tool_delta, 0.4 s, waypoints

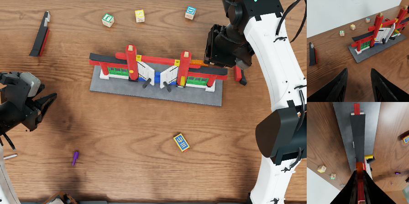R 160 699 372, -27 96 3, -13 0 -99, 11. L -254 665 260, 51 50 70, 80 0 -59, 41. Camera 885, 1 94 33, 100 -1 0

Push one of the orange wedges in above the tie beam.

R512502496501501499489 L500500500500500500499
